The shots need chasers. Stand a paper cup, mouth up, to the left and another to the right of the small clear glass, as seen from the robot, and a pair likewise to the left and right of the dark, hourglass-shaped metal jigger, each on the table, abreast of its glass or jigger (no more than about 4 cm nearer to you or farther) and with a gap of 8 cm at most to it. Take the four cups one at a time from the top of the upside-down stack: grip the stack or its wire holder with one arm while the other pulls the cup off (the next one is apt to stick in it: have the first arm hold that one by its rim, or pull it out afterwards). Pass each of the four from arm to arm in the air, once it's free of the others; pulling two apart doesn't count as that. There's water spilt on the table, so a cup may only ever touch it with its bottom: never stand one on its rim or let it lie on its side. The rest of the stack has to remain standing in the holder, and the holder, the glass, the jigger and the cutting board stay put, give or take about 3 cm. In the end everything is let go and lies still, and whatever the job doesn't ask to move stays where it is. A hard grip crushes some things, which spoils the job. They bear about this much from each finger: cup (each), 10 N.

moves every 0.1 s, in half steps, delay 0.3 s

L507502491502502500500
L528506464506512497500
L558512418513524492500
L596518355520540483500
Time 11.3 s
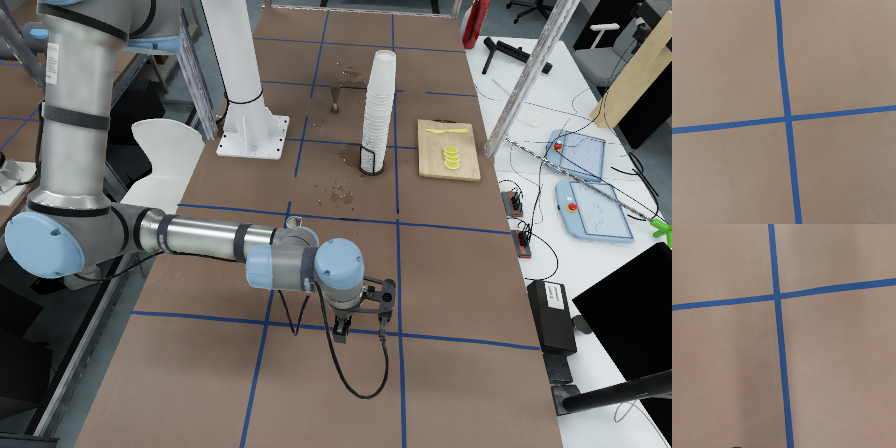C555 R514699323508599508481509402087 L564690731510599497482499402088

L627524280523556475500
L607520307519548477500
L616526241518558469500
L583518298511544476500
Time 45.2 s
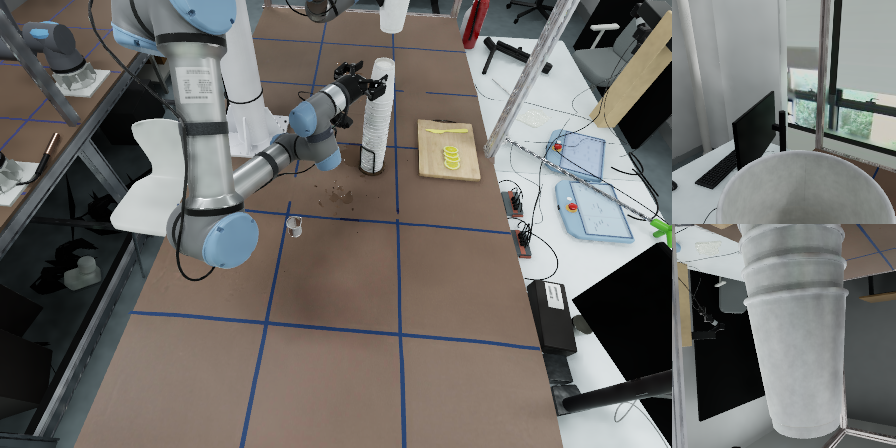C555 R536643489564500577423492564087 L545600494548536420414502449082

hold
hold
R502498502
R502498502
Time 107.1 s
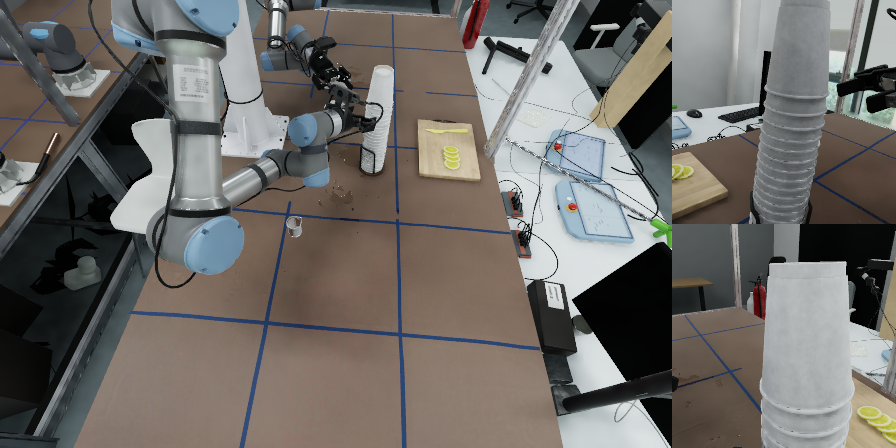C555 R531678484559538571577500436087 L517689528558525423423488438088

L581326427479516474500
L560368448485512480500
L538412467490508487500
L522452483495506493500
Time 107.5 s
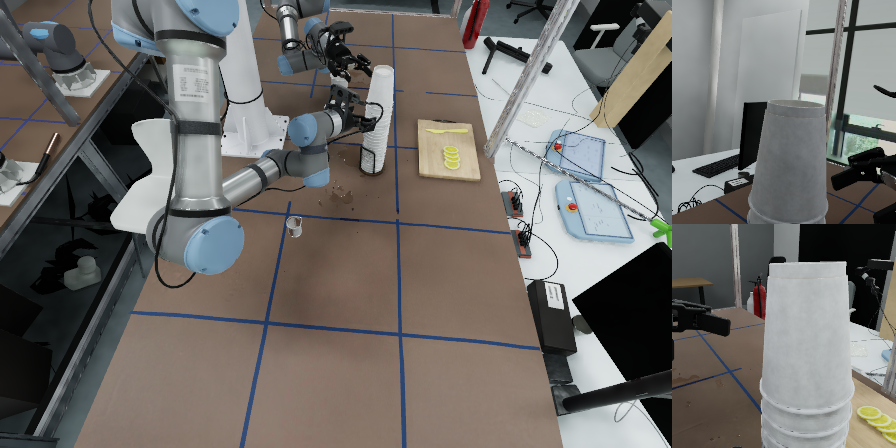C555 R531678484559538571577500436087 L530665514554508416417489445088

L511476493
L506490497
L504494498
hold
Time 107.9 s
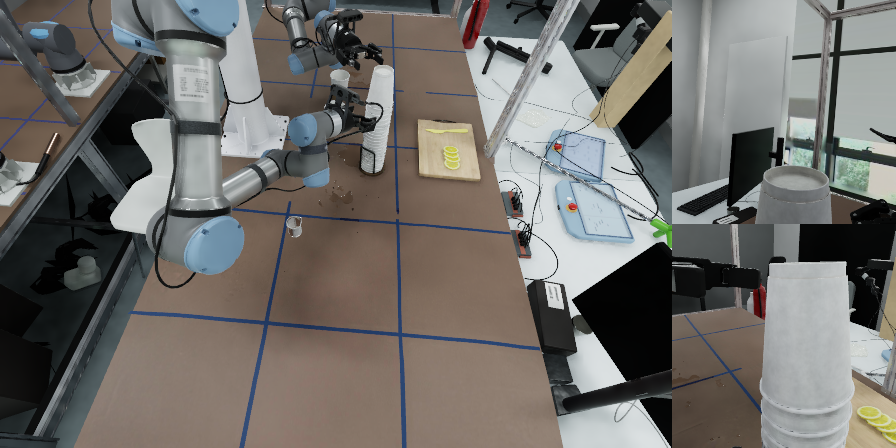C555 R531678484559538571577500436087 L536652509550500414414492450088

hold
hold
hold
hold
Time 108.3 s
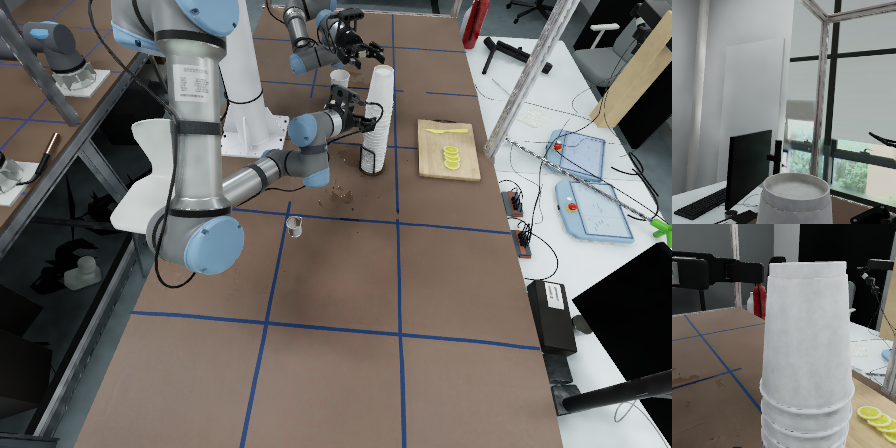C555 R531678484559538571577500436087 L537651509550500413414492450088

hold
R507502505500500500494 L505502491
R514504512500500500494 L512500480
R516506516500500500494 L513498476498500500500
R523510519 L518496469
R525510519 L520496465
R525510519 L520494465496500501500
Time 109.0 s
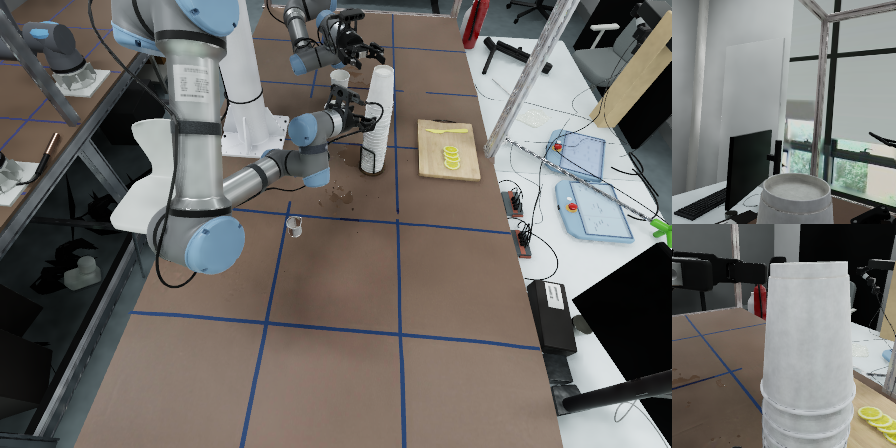C555 R531678485559538572577500436086 L537651508550500413414492450088

R525510519 L520494465
R524508517 L518494467
R524508517 L516496470496500499500
R522506515 L515496474
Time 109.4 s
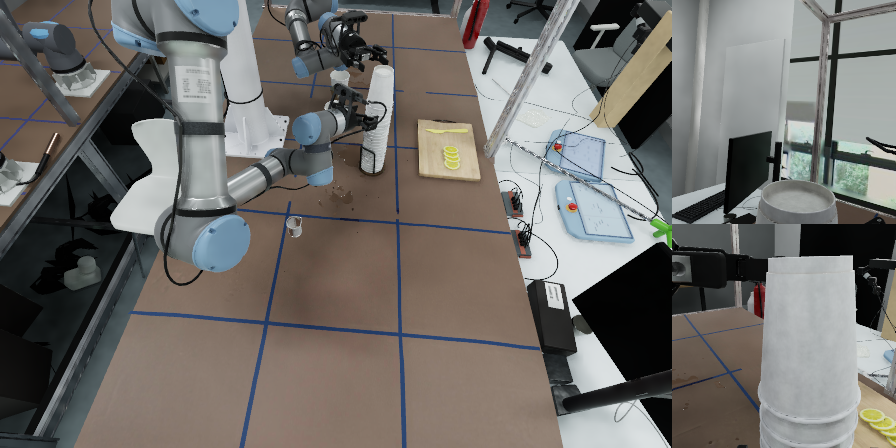C555 R533679487559538572577500437081 L539651504550499413414492450088

R520506514 L515496476
R518506512 L513496478
R518506512 L514496480
R515506510 L512496480
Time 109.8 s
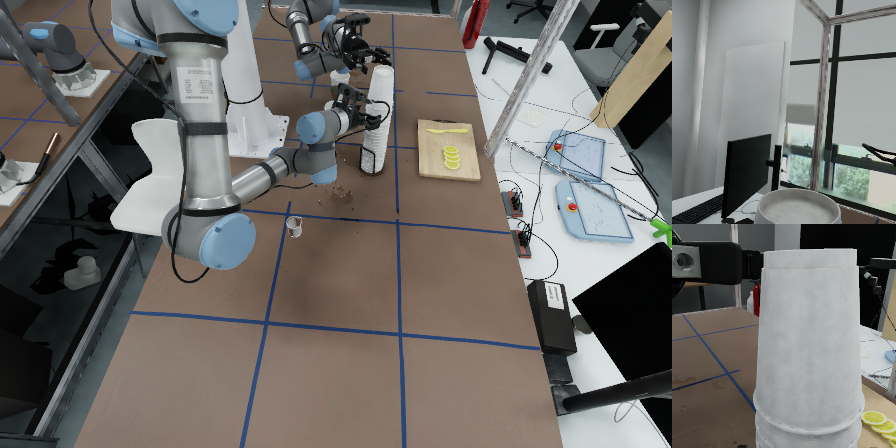C555 R536680489559538572577500437081 L541651501550498413414491450088

R515504508 L510496483
R513504508 L510496485
R513504506 L508496487498500500500
R511504507 L506498487498500500482
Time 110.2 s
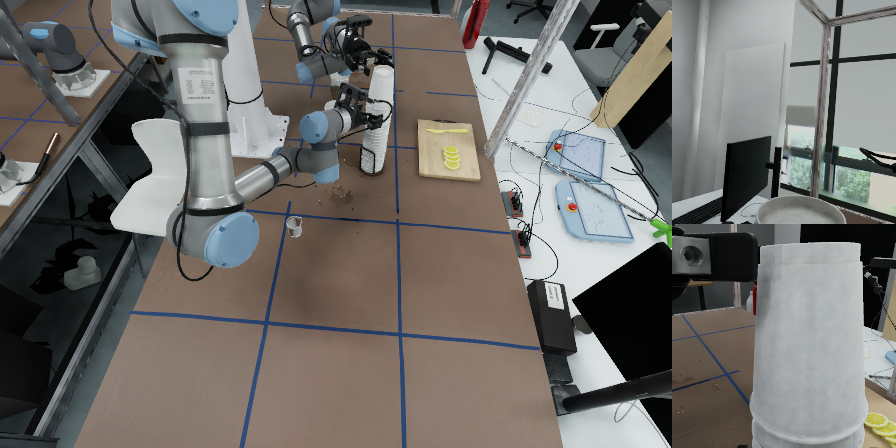C555 R538681491559538572577500437081 L543650498550497413414491450088

R511502505 L507498489498500500482
R511502505 L505498489498500500482
R511502505 L505498491
R510502503 L505498491498500500488
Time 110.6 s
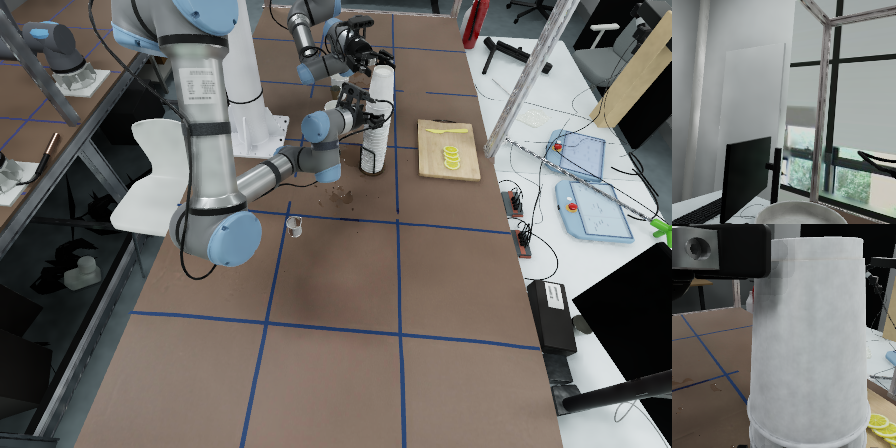C555 R539681492559538572577500437081 L544650496550497413414491450088

R508502503 L505498491
R508502503 L505496493
R508502503 L505496493
R508502503 L505496493
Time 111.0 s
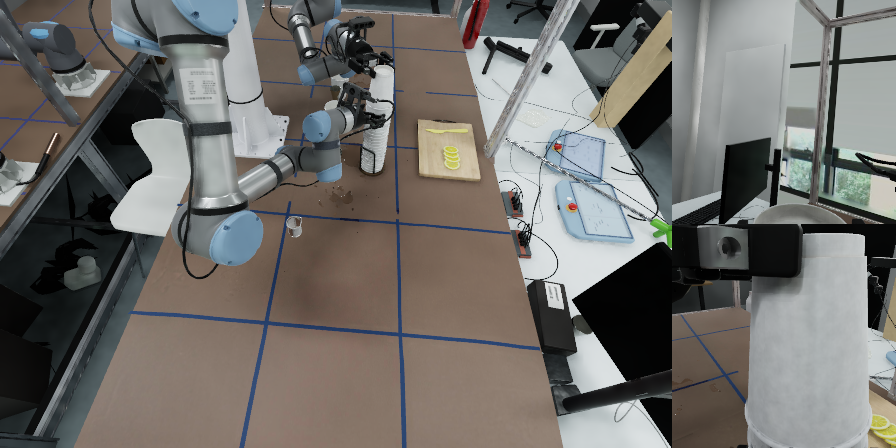C555 R539682493559538572577500437081 L544650495550497413414491450070

R508502503 L505498493
R508502503 L505498491
R508502503 L505498491
R508502503 L505498491
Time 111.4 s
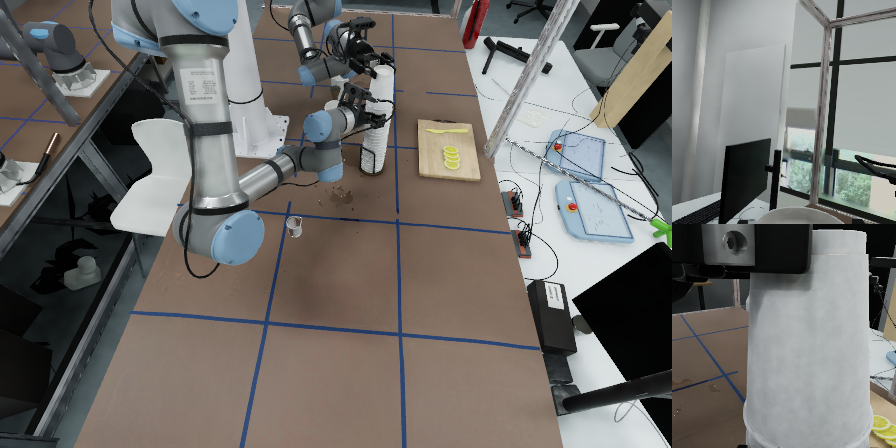C555 R540682493559538572577500437081 L545650494550496414414491450070

R508502503 L505498493
R506500501 L503498496
R506500501 L502498498
R504500499
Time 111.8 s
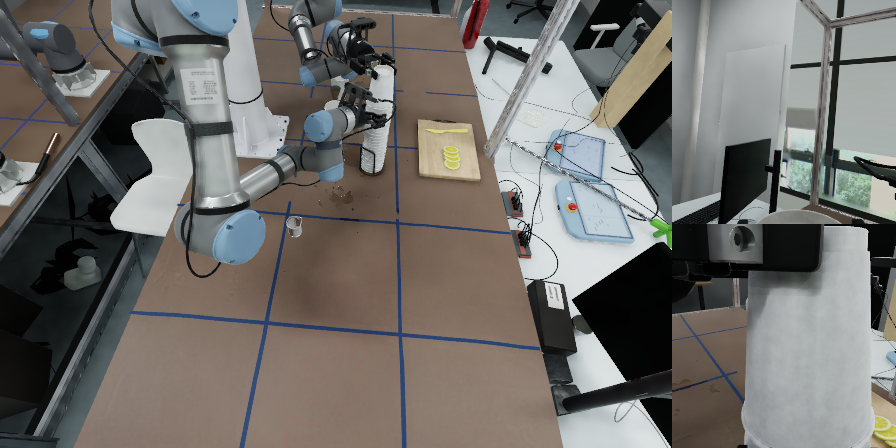C555 R541682494559538572577500437081 L546650493550496414414491450070

R504500499
R504500499
hold
hold
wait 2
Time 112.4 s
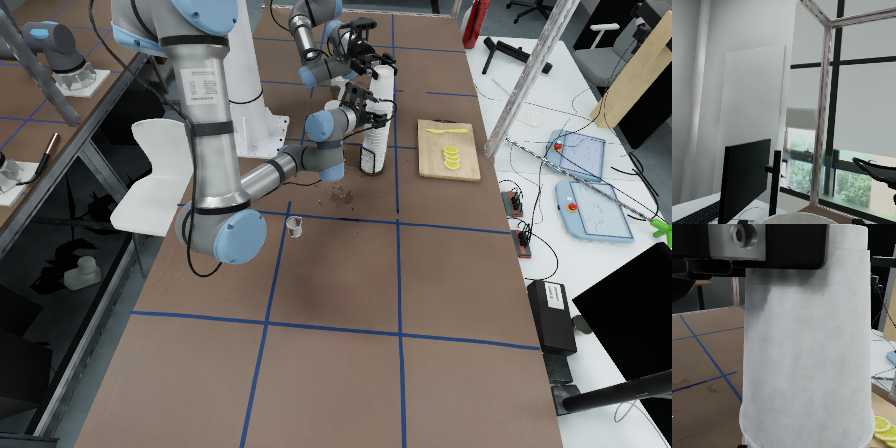C555 R541682494559538571577500436081 L546650493550496414414491450070

L500502500
L500504500
L500506500
L500508500
L500508500
L500508498
L500508498
L498508498
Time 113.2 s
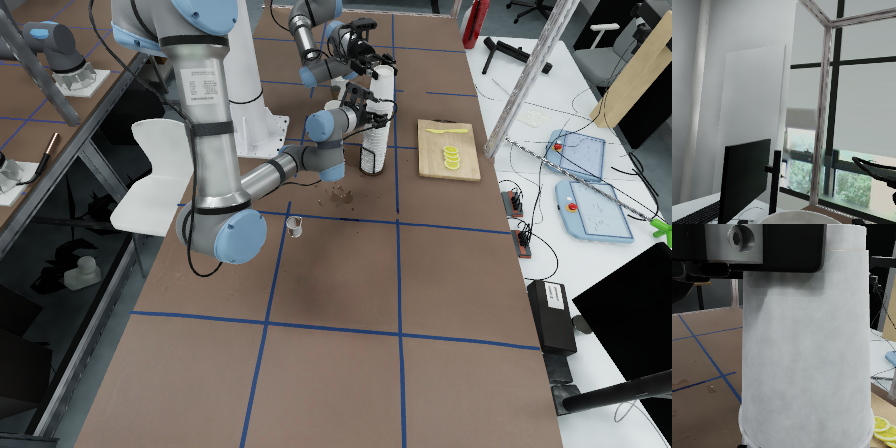C555 R542682494559538571577500436081 L546650493550496413414491450070

L498510498
L498510498
L496510499
L498510498
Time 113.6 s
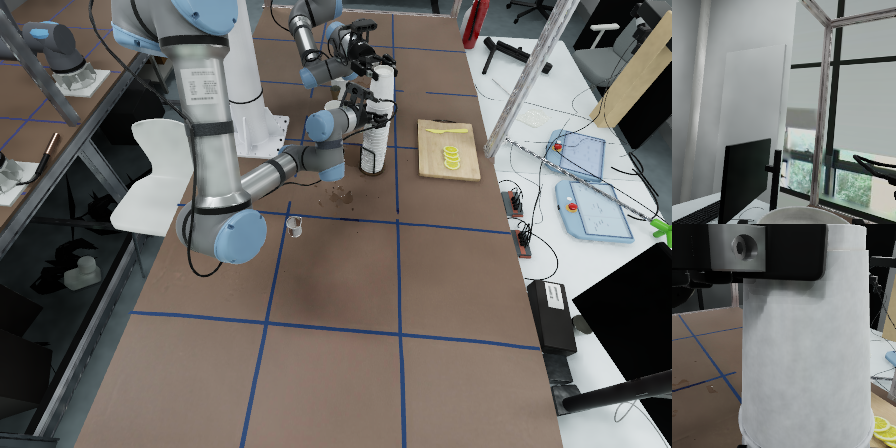C555 R542682494559538571577500436081 L546651493550496414414491450070

L496510499
L498510498
L498510498
L498510498
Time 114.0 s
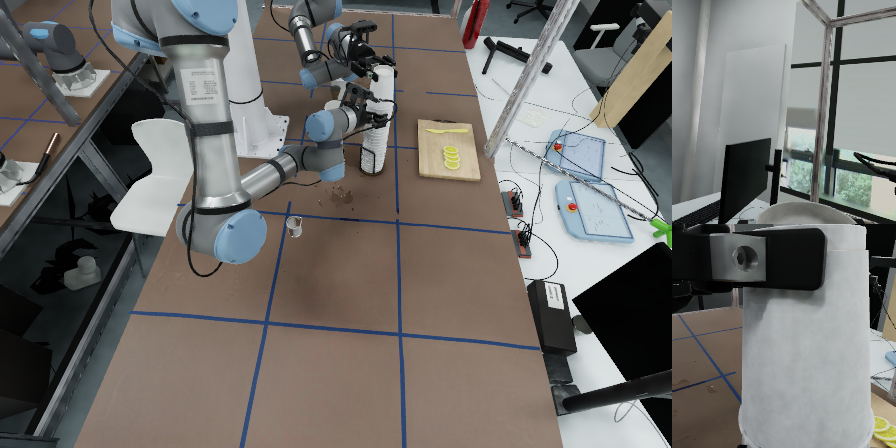C555 R542682494559538571577500436081 L546652493550496414414491450070

L496510499
L496510499
L496510499
L498510500
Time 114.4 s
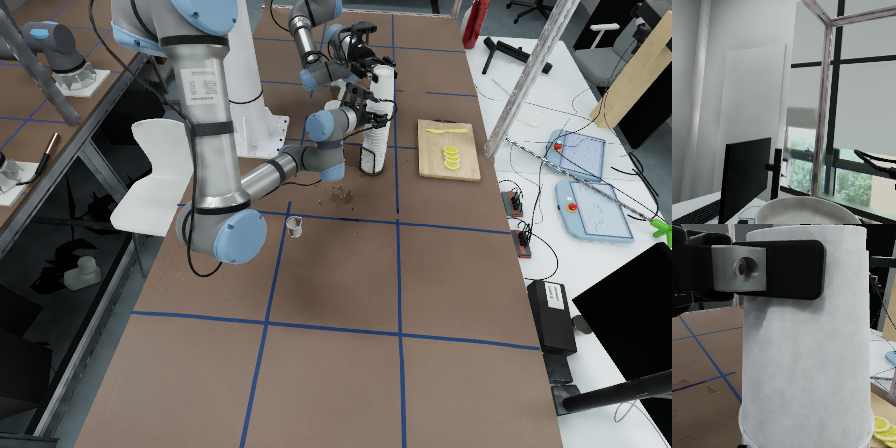C555 R542682494559538571577500436081 L546653493550496414414491450070

L498510500
L498510500
L498512498
L496512499
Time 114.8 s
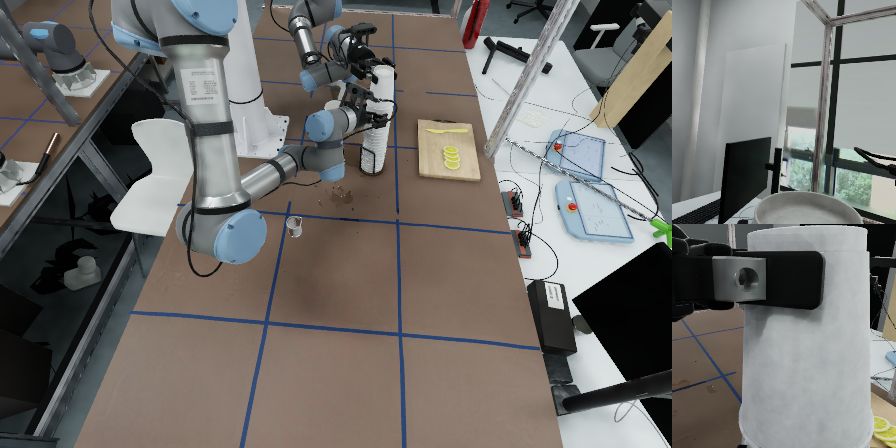C555 R541682494559538571577500436081 L546654493550496414414491450070

L496512499
L496510499
L498510498
L498510498
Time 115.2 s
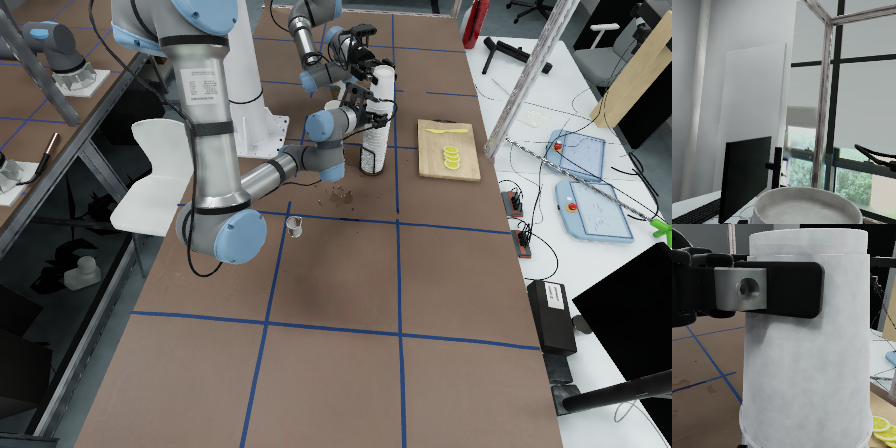C555 R541682494559538571577500436081 L546655493550496414414491450070

L498510498
L500500500
hold
hold
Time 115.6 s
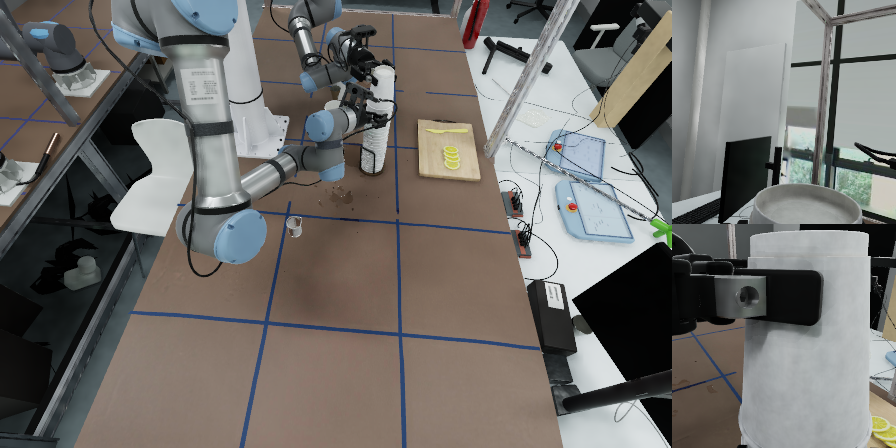C555 R541682494559538571577500436081 L546655493550496414414491450070

hold
hold
hold
hold
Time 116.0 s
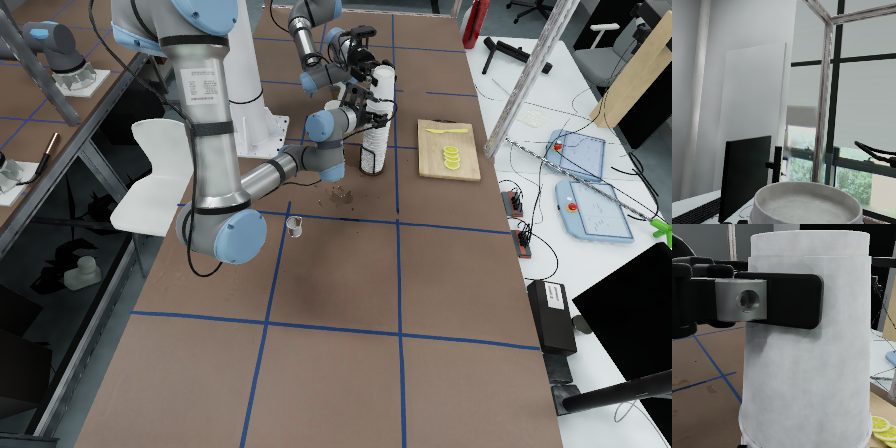C555 R541682494559538571577500436081 L546656493550496414414491450070

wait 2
R502500502
R502500504
R504500503
R505500505
R507502505
R507502505
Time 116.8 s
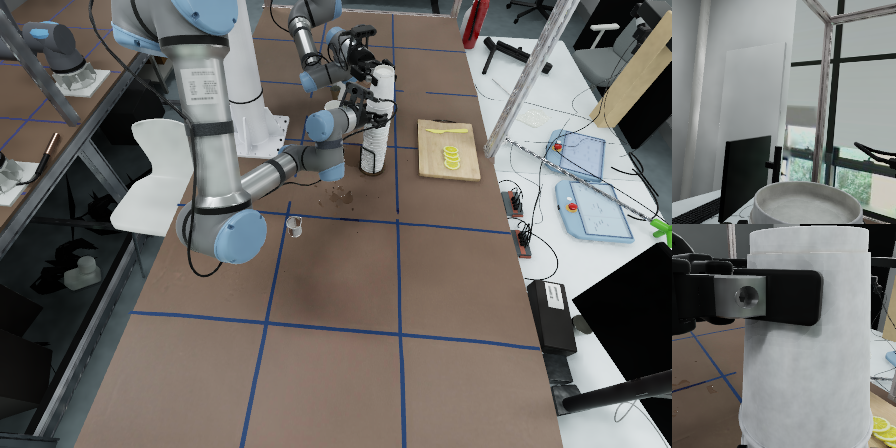C555 R541682494559537571577500436081 L546655493550496414414491450070

R506502503
R506502503
R506500503
R508500503
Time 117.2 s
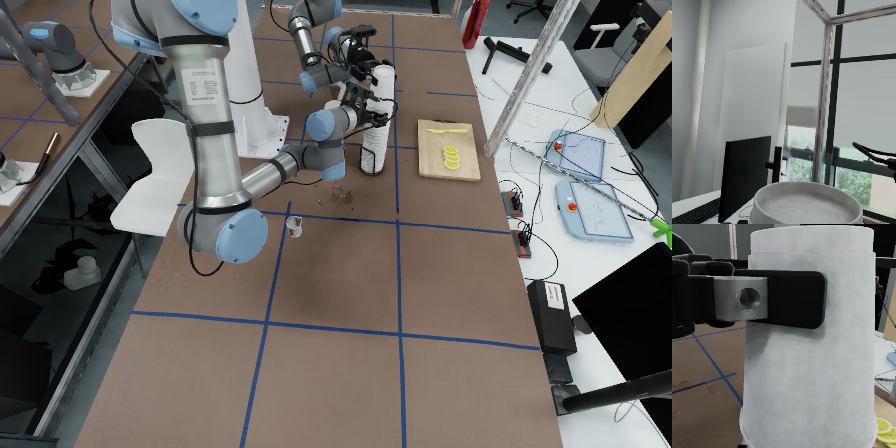C555 R542682495559537572577500436081 L546655493550496414414491450070

R508500503
R508500503
R500500500
R500500500
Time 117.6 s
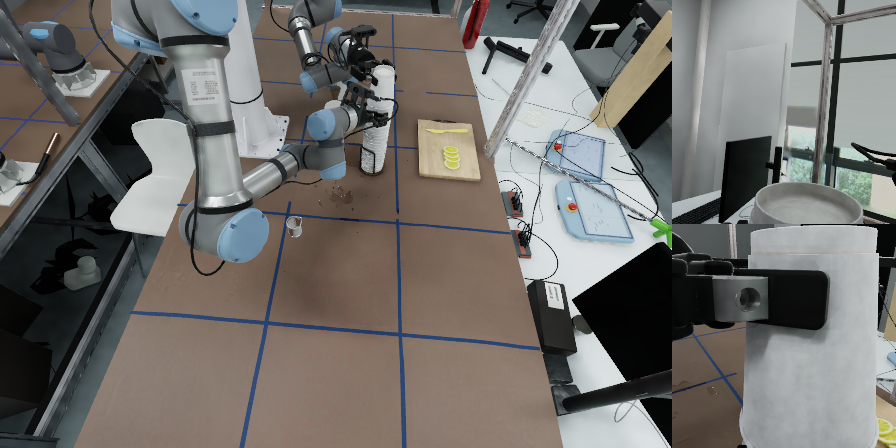C555 R542682495559538572577500437081 L546655493550496414414491450070

hold
hold
L500500498498500502500
L500500500497500504500
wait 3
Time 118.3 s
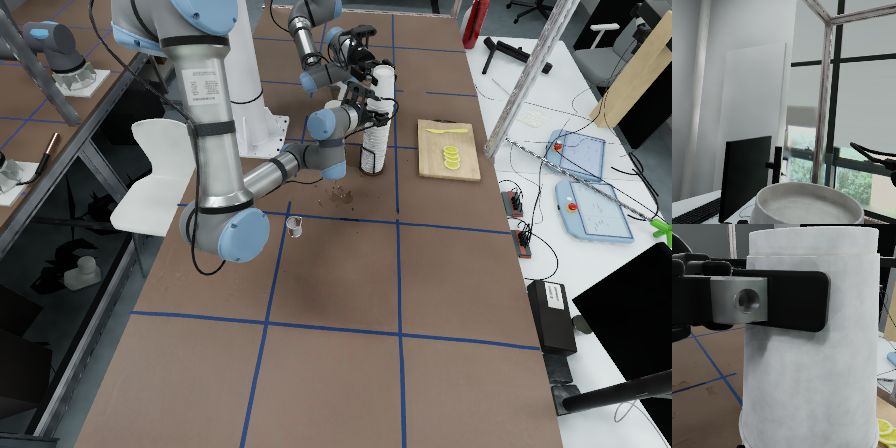C555 R542682496559538571577500436081 L546655493550496414414490450070

hold
hold
L498498498498500502500
hold
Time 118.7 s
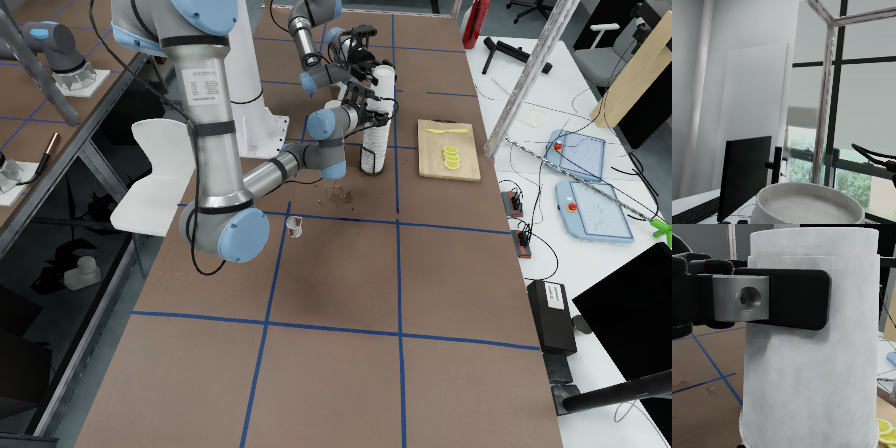C555 R542682496559538571577500436081 L546655493550496414414489450070

hold
hold
hold
hold
L498498498498500502500
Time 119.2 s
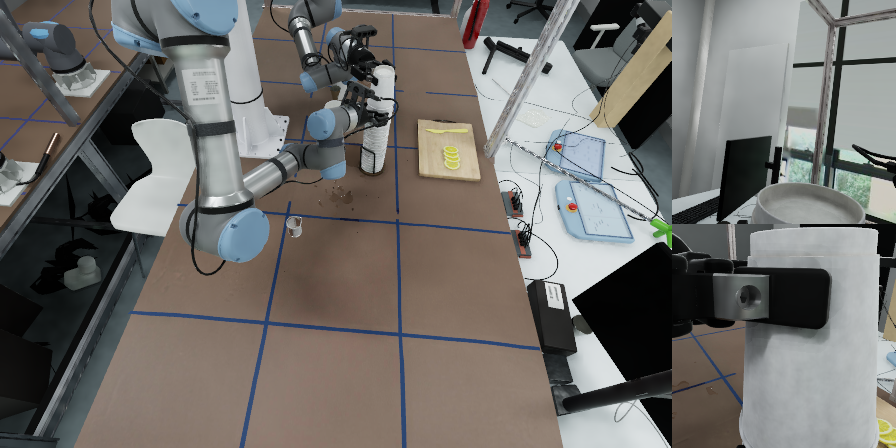C555 R542682496559538571577500436081 L547655493550496414414488450070

L498496500
hold
hold
hold
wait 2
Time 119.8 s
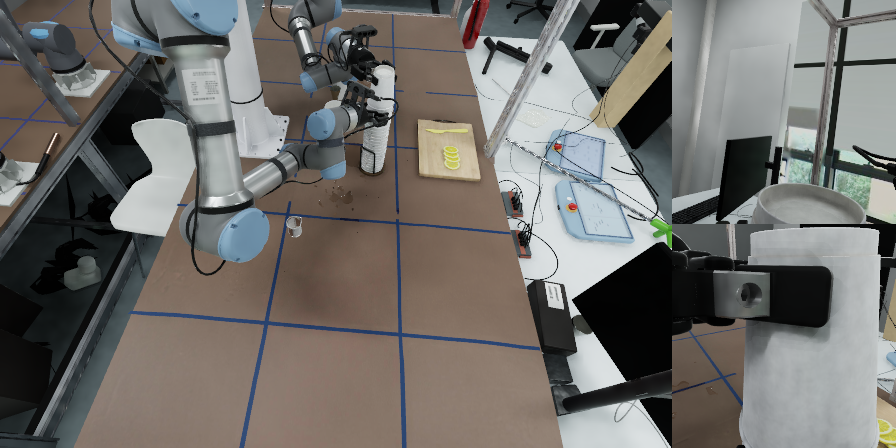C555 R542682496559538571577500436081 L546655493551496414414487450070

hold
L500496500
L500496500
L500494500
L500492500
L500490500
L502480500
L502470500
L504442501
L504416501
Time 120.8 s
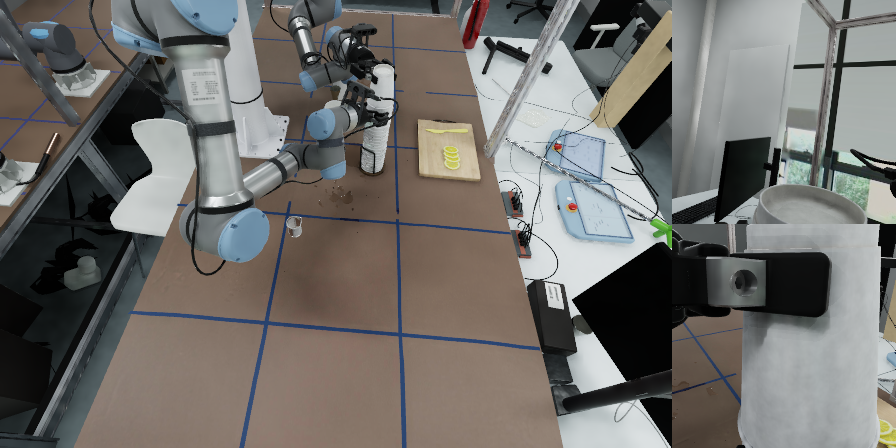C555 R542682496559537571577500436081 L546654493550496414414486451071

L506388503
L506366503
L504368503
L504372501
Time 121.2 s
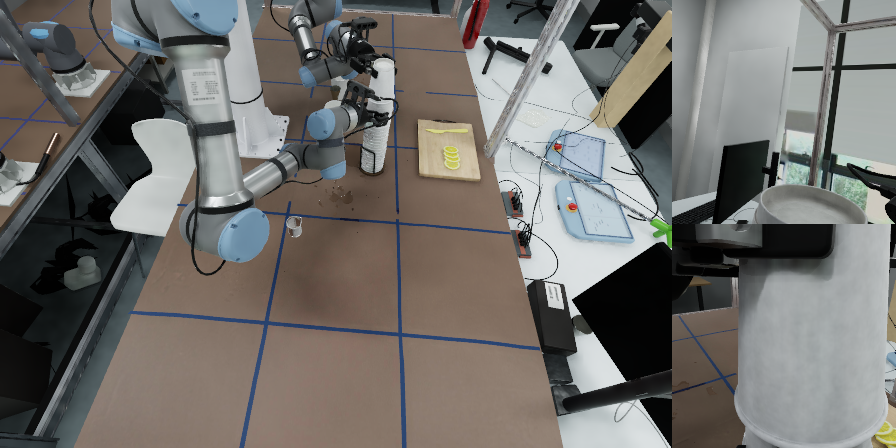C555 R542682496559537571577500436081 L546647493550495414414486451071

L504396501
L504418501
L504446501
L504466501
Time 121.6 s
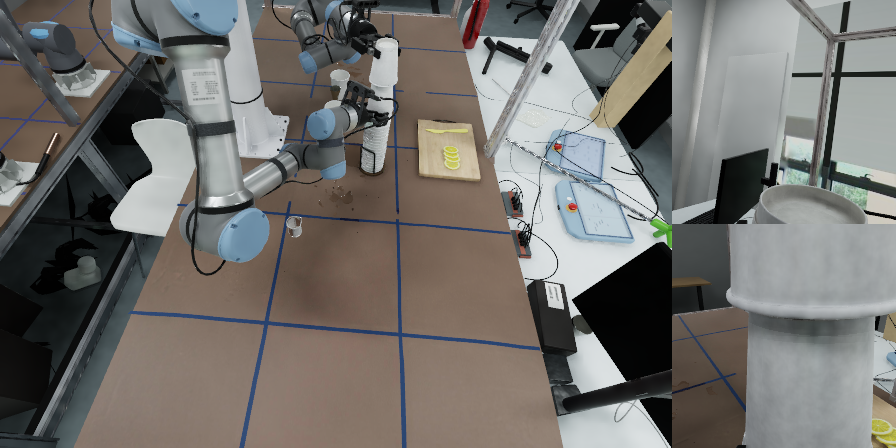C555 R542682496559538571577500436081 L546632493550496414414486451071

L504482501
L504490499
L506494499
L506496499
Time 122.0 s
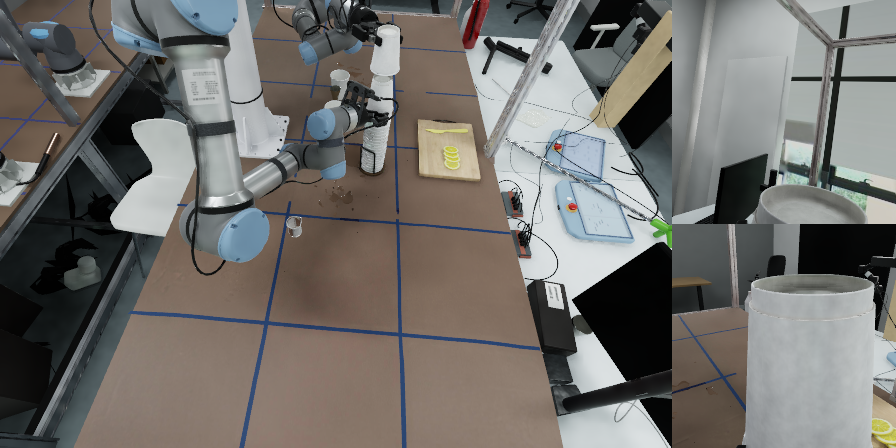C555 R542682496559538571577500436081 L546625493550496414414486451071

L504498499
hold
hold
hold
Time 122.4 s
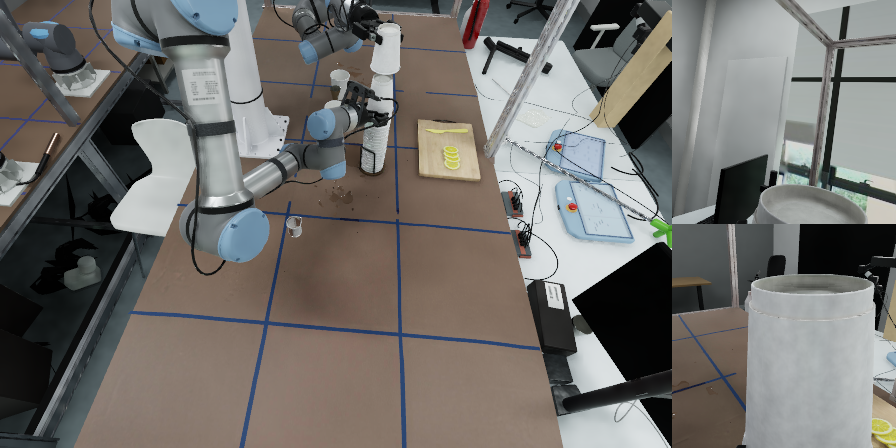C555 R542682496559538571577500436081 L546623493550496414414486451071

hold
R500500500500500500506 L502502500522498463500
R500500500500500500506 L500502500545496424500
R500500498500500500506 L500502500566496387500
R498500498500500500506 L500500500579494363500
L500500500586494352500
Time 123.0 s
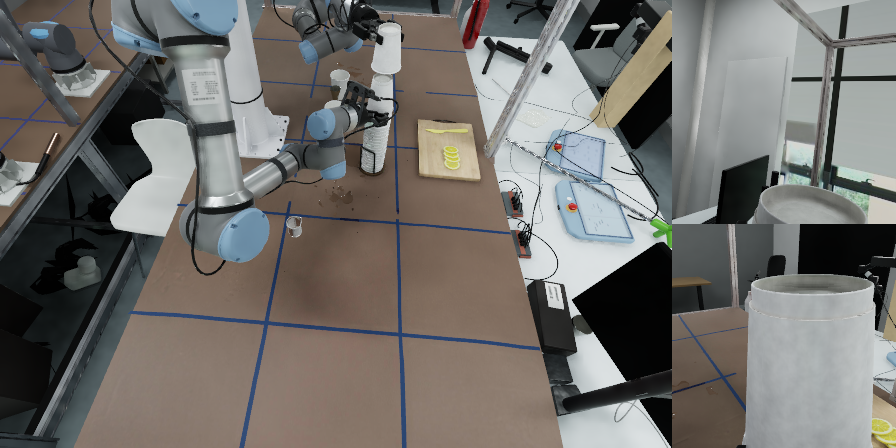C555 R542682496559538571577500436081 L546624493550496414414491450071

R496500497 L498500500589492346500
R496500497 L498500500569494378500
R496498497 L498498500571494376500
R496498497 L498500500575494374500
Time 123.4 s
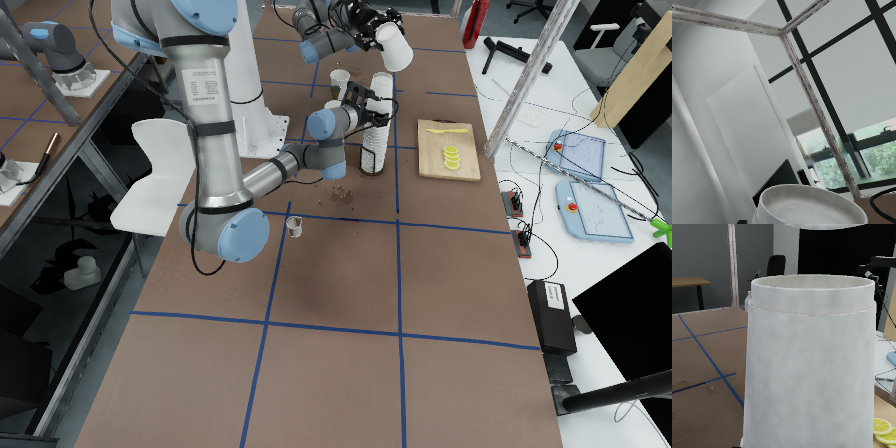C555 R542683495559538571577500436087 L546624493550496414426549454071

R496498497 L498500500560496398500
R494498497 L498500500565494389500
R494498497 L498500500570494382500
R494500497 L498498500556496402500
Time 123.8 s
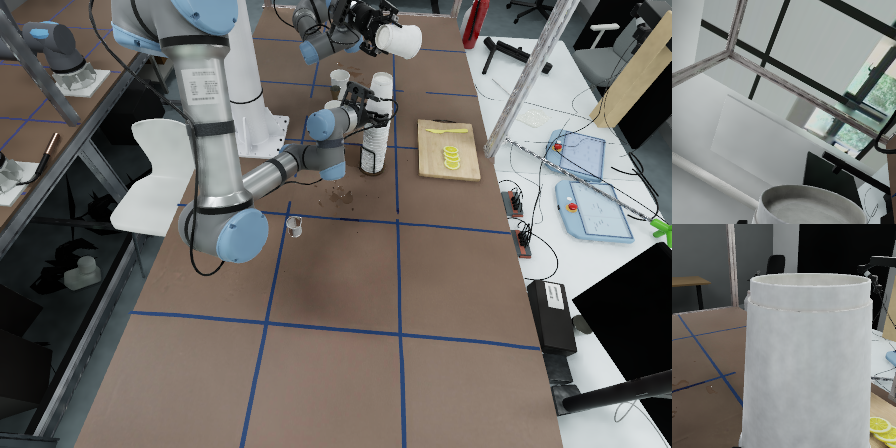C555 R542683495559538571577500436087 L547624493550496414465590475071

R494500499 L498498500563494391500
R494500499 L498500500570494380500
R494500499 L498498500578494365500
R496500499 L498500500586494352500
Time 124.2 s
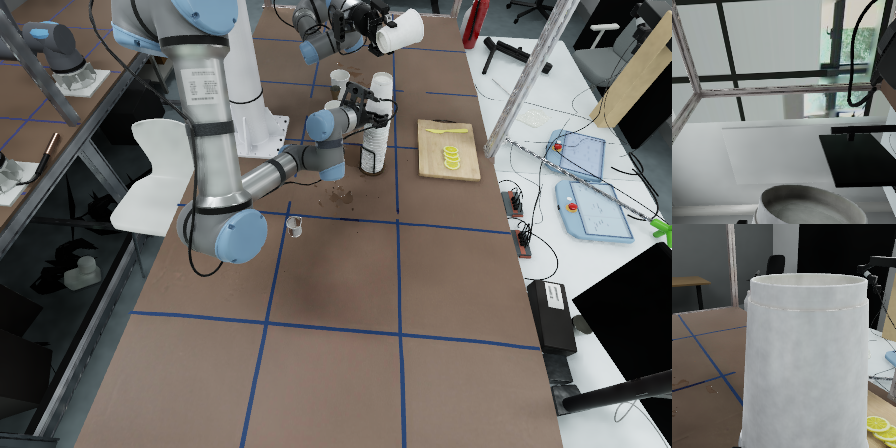C555 R542682494559538571577500436087 L546624493550496414515599504071

R496500499 L500500500589494346500
R496500499 L500500500593492341500
R496498501 L500500500571494376500
R496498501 L498500500551496413500
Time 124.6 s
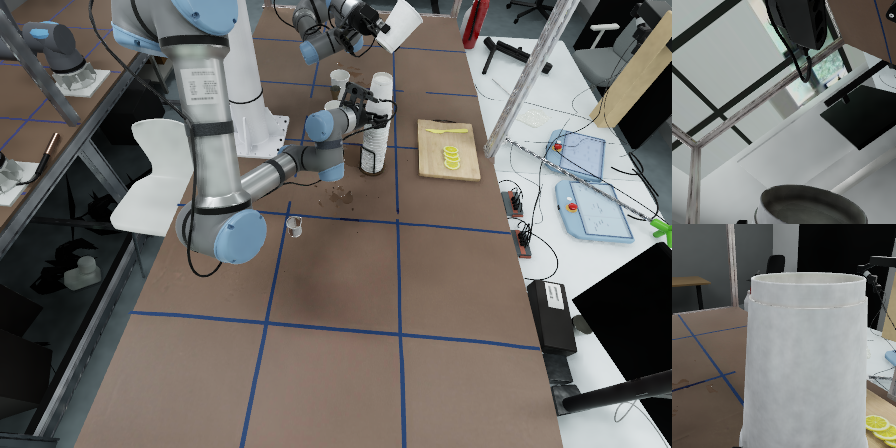C555 R541683494559538571577500436087 L546624493550496414558576530071

L498500500531498446500
L498500500517500472500
L498498500508500487500
L498498500503500494500
